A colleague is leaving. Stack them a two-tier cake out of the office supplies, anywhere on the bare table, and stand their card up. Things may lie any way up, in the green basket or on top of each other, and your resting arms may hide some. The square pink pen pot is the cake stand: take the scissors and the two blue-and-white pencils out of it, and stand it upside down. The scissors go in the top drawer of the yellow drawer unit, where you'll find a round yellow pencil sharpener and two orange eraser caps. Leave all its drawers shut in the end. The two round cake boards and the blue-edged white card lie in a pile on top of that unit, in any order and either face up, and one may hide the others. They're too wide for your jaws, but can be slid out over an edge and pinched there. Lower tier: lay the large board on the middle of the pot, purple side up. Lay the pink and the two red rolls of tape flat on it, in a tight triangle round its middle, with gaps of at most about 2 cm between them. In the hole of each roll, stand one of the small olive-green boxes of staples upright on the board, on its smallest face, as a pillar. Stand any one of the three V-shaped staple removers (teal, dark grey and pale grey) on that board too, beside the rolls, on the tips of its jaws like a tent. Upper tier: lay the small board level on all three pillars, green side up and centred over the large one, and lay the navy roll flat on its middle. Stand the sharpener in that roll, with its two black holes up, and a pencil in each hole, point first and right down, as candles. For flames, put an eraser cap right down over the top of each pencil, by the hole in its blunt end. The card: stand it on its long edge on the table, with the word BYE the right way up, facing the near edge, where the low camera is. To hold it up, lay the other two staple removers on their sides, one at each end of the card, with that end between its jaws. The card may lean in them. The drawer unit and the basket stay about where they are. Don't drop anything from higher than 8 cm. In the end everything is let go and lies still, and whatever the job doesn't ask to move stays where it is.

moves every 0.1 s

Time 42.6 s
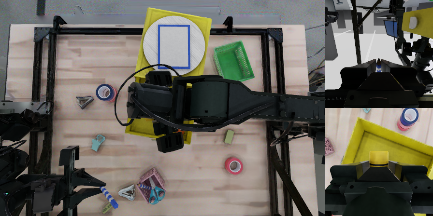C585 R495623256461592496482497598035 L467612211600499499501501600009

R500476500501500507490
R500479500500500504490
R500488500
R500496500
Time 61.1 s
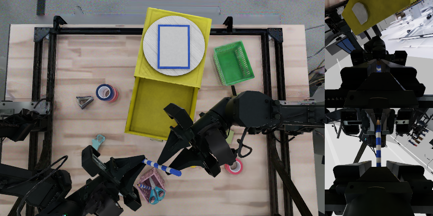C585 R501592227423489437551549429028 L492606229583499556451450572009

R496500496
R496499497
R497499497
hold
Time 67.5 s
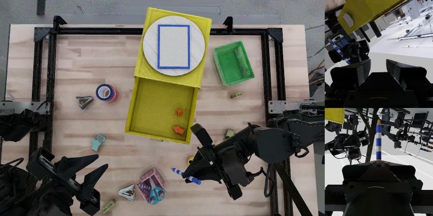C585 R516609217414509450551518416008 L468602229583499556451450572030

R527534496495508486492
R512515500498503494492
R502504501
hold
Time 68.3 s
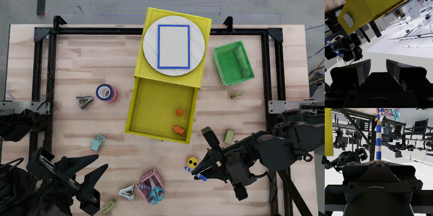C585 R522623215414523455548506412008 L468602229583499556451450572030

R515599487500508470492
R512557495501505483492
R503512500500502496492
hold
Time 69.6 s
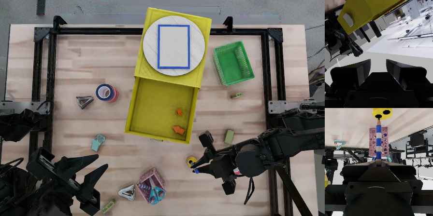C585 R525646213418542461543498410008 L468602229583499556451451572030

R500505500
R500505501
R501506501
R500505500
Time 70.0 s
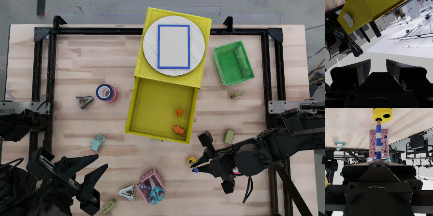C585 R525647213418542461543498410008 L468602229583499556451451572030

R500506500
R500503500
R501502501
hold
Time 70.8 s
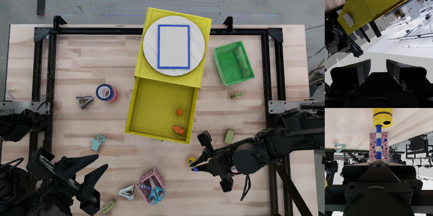C585 R525651213418542461543498410008 L468602229583499556451450572030

R500507501
R500504500501500500514
R500501499500500500511
R500500500500500500508
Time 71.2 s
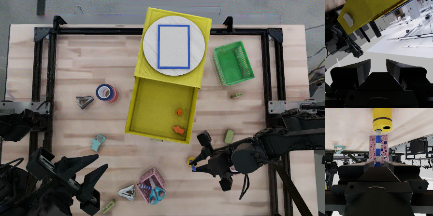C585 R526652213418542461543499410018 L468602229583499556451450572030

hold
hold
hold
R505498503
R511495505
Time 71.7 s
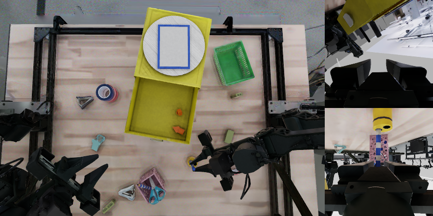C585 R527651214418542461543499410019 L468602229583499556451450572030

R514494507
R514493507
R510486505
R507480503
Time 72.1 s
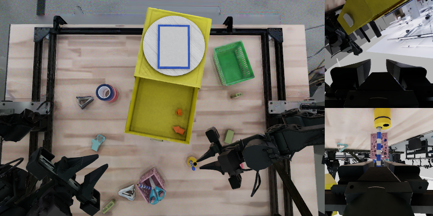C585 R531647216418542461543498410019 L468602229583499556451450572030

R503474500500500500540
R501473500500500500540
R500483500500500500540
R500494500500500500529
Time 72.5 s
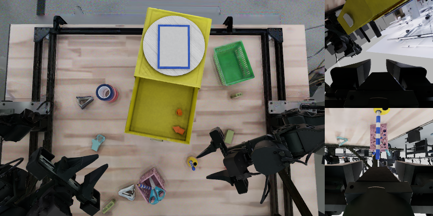C585 R532639216419543461543498410067 L468602229583499556451450572030

R500500500500500500517
R500499500500500500506
hold
hold
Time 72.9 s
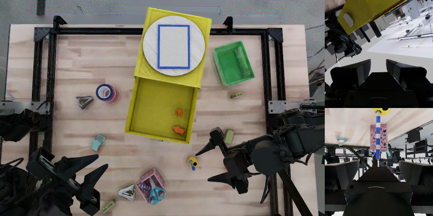C585 R532639216419543461543498410078 L468602229583499556451450572030

hold
L501501500
L503502499500503500500
L506503497500507501500
L508505496501511501500
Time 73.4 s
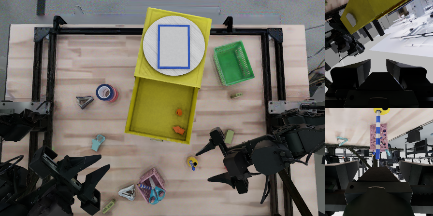C585 R532639216419543461543498410078 L470603228586500551456450574030

L510507494501514501500
L510510492501516502500
L509510491500517502500
L508512490500519502500
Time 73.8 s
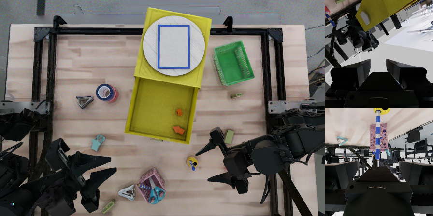C585 R532639216419543461543498410078 L473607225595503531475449582030

L506513487500520502500
L502514486500521503500
L499515484500521503500
L497516485500521503500
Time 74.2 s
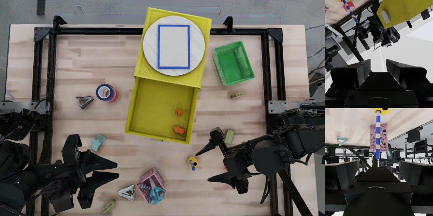C585 R532639216419543461543498410078 L474613220600507503501449586030

L495515485499520503500
L492513487499518503500
L490513486499517503500
L490512489499515502500
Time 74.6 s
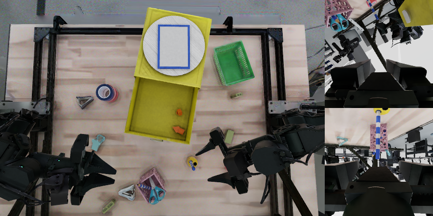C585 R532639216419543461543498410078 L471618215597511478525452584030

L492510491499512502500
L493507493499509501500
L495503496499505501500
L498502498
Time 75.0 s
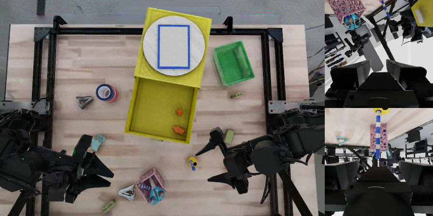C585 R532639216419543461543498410078 L468620212594513468534453582030

hold
hold
hold
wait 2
L501501499
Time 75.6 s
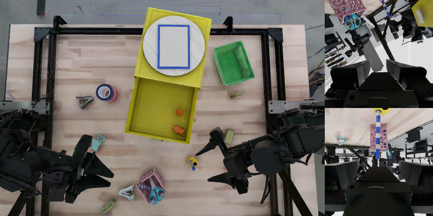C585 R532639216419543461543498410078 L469620212594513468535454582030

L504503496499503501500
L509506491497506502500
L513509486495509504500
L515512483494512505500
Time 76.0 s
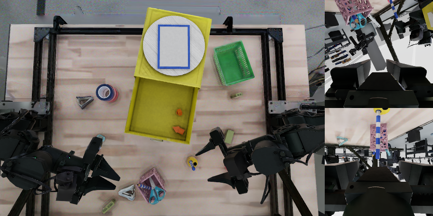C585 R532639216419543461543498410078 L472624209590515459543459581030

L516517483493514506500
L516521484492515507500
L516523486491515508500
L514525489491516509500
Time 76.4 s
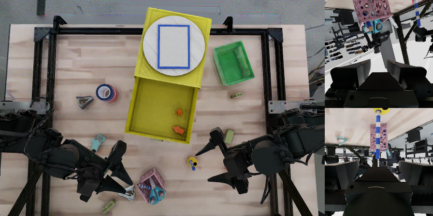C585 R532639216419543461543498410078 L479632203578517440562475574030

L511526492491516509500
L508526495491515509500
L505526498492514508500
L502523501493513507500
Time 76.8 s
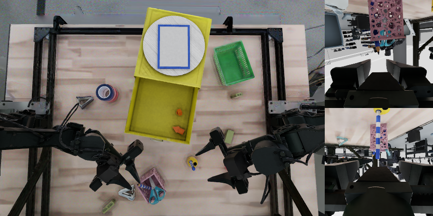C585 R532639216419543461543498410078 L481642202563517424578492563030

L500520502494511506500
L499515502495508505500
L499509501497505503500
L500504500
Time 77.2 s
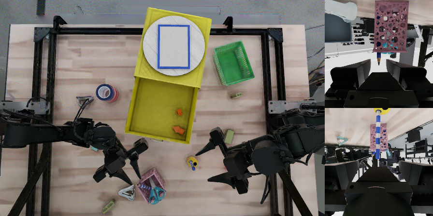C585 R532639216419543461543498410078 L481648203554515418583501555030

hold
hold
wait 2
L503500495
L506501490
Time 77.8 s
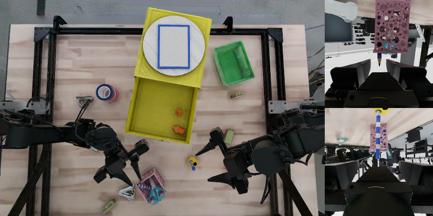C585 R532639216419543461543498410078 L482648201554515417584501554030

L505501491
L506502491500499500500
L507501490
L506500493
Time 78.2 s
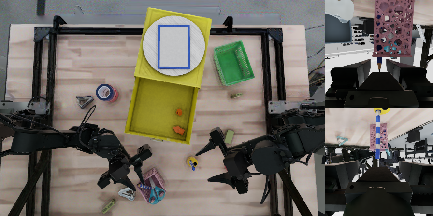C585 R532639216419543461543498410078 L484648197554515418583500555030

L502500498500499500470
L500501500500499500470
L500500500500500500482
L500499500500500500493
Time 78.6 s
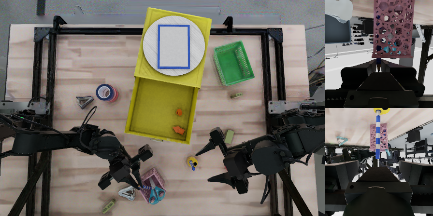C585 R532639216419543461543498410078 L485649197555515418583500556008

L500500500500500500493
L500500500500500500493
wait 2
L499494503
L497489505
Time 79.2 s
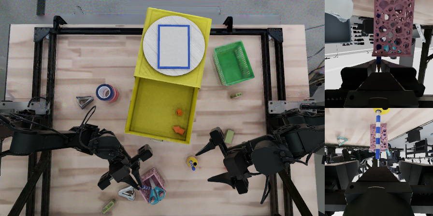C585 R532639216419543461543498410078 L484647197555516418583501556008

L495487507
L495488506
L495488506
L496489507
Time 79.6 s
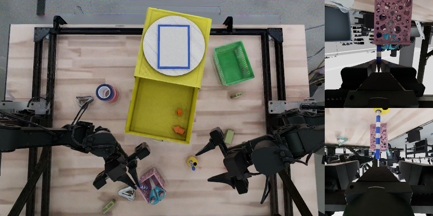C585 R532639216419543461543498410078 L483642200555515418583501556008

L496487506
L495487506
L495487506
L497492505
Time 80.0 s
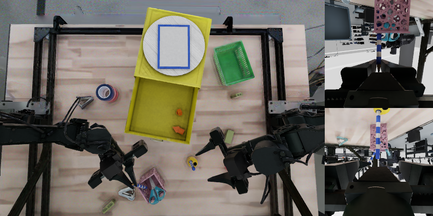C585 R532639216419543461543498410078 L481637202555515418583501556008

L499491503
L499487501
L498484502
L498485502
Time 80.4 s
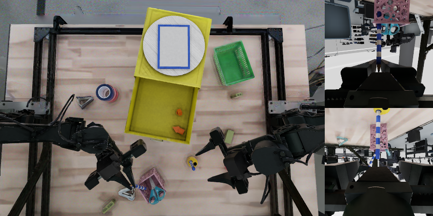C585 R532639216419543461543498410078 L481632203555515418583501556008

L498486502
L499490501
L500489500
L500487500
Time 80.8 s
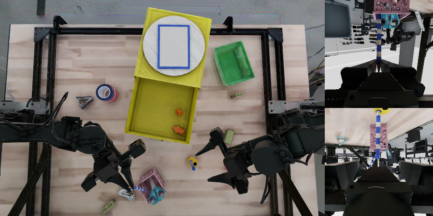C585 R532639216419543461543498410078 L481628203555515418583501556008

L500484500
L499486500
L499485500
L500489500
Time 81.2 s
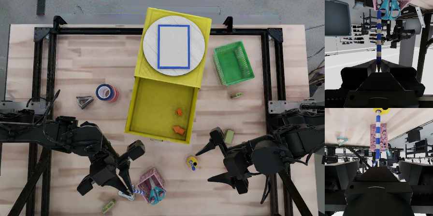C585 R532639216419543461543498410078 L481622203555515418583501556008

L500488500
L500487500
L500485501
L499488501
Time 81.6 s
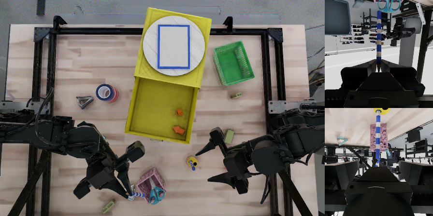C585 R532639216419543461543498410078 L481617203555515418583501556008

L499494501
hold
hold
hold
L502499500501500499493
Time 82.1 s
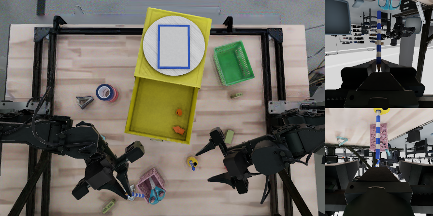C585 R532639216419543461543498410078 L481616203555515418583501556008

L507498500503499496493
L513495500507498493493
L519494500510497490493
L523492501514496487493
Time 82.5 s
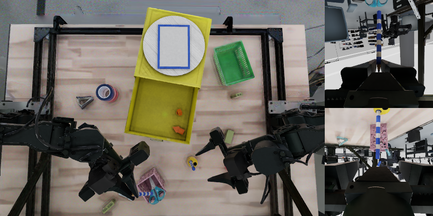C585 R532639216419543461543498410078 L486615203559518421581486557008

L527491502516496485493
L529491502519496484493
L530491502521496483493
L528489502522496483493
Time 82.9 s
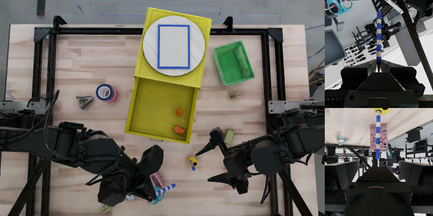C585 R532639216419543461543498410078 L498611204567525430572454552008

L527490503522497484493
L525490503522498485493
L523493502521498487493
L519493503519498489493
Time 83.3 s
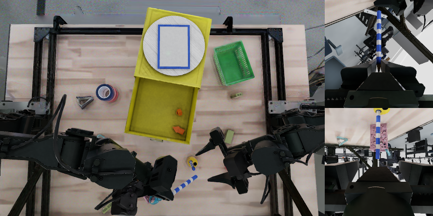C585 R532639216419543461543498410078 L507608205573530439560430537008

L515494503516499492493
L511496502512500494493
L507497501508500496493
L502500500503500498493
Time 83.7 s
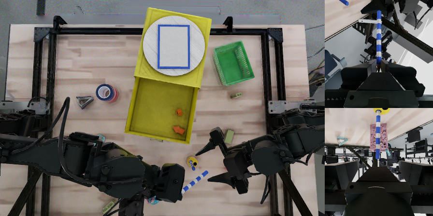C585 R532639216419543461543498410078 L512607206576534445553419524008

hold
hold
hold
hold
R498477501498502505500
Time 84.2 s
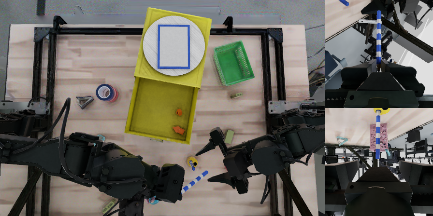C585 R532638216418542461543499410078 L511607206576534445553419523008

R501434504494505513500
R505421506493506515500
R505454504496504509500
R502489502
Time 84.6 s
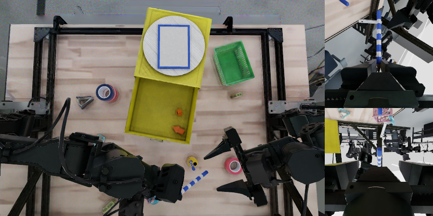C585 R532616218411527464537499407078 L511607206576534445553419523008

hold
hold
hold
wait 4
R494502498500500500460
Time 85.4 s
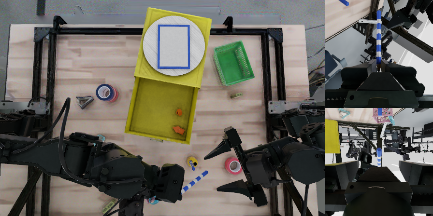C585 R532617218411527464537499407072 L511607206576534445553419524008

R488503495499500500460
R491502496500500500462
R492501497500500500481
R491502496500500500493
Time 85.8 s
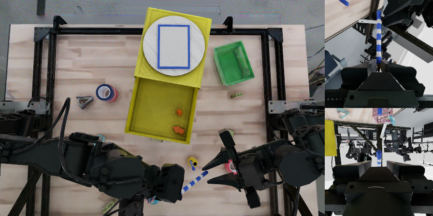C585 R528618216411527464537498407029 L511607206576534445553419524008

R491502496
R493501498
R494502498
R495502498
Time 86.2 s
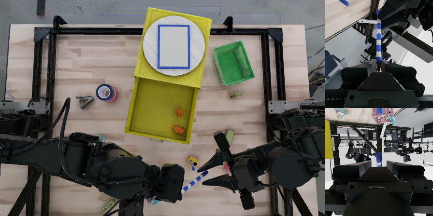C585 R526619215411527464537498407028 L511607206576534445553419524008

R495501498
R495501498
R495501499
R496500499
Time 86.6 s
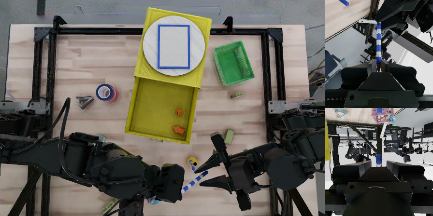C585 R524619214411527464537498407028 L511607206576534445553419524008

R497500499
hold
R500500500500500500472
R500500500500500500472
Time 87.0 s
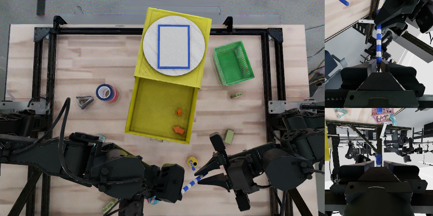C585 R523619214411527464537498407013 L511607206576534445553419524008

R500500500500500500483
R500500500500500500492
R500500500500500500492
R500500500500500500492
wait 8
L501500500500500500523
L501500500500499500523
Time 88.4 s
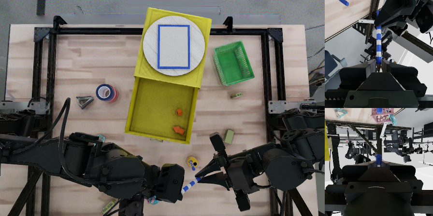C585 R523619214411527464537498407009 L512607206576534445553419524019

L500500500500500500519
hold
hold
hold
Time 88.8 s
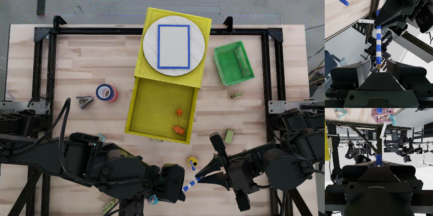C585 R523619214411527464537498407009 L512607206576534445553419524030

hold
L497499502
L495498503
L495497504
L496497504
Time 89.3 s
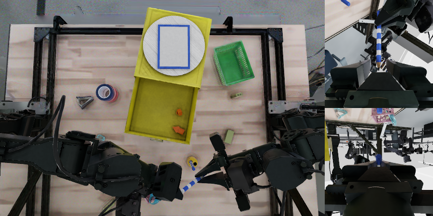C585 R523619214411527464537498407009 L510606207576534445553419524030

L496499504
L495499503
L496499503
L497497503
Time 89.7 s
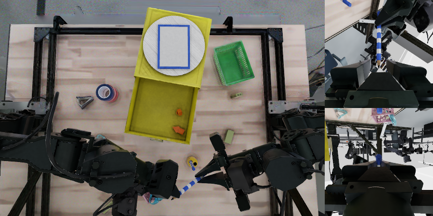C585 R523619214411527464537498407009 L508606209576534445553419524030

L497498503
L496498502
L497499502
L497499502
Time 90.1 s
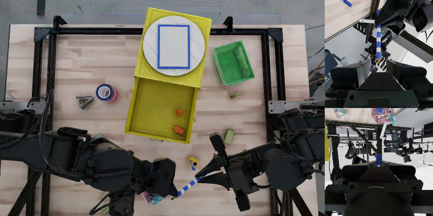C585 R523619214411527464537498407009 L507605209576534445553419524030

L497499502
L497498503
L496498503
L496498503
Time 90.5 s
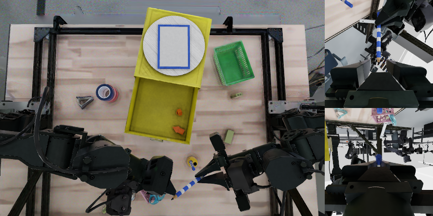C585 R523619214411527464537498407009 L506605210576534445553419524030

L497498503
L498498501
hold
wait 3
L490507494501501503500
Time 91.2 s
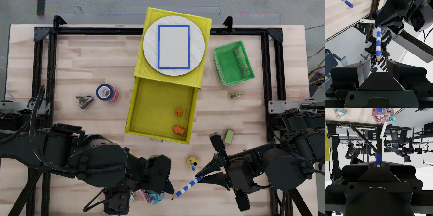C585 R523619214411527464537498407009 L505604211576534445554419524030

L464528480505503511500
L429553467510507519500
L403570468515510524500
L394575480518511524500
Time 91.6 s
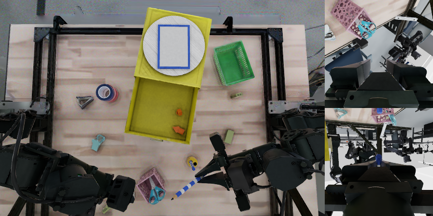C585 R523619214411527464537498407009 L475625199557560444575434506030

L406566495518510520500
L438544503513506512500
L474518503505503504500
L495503501
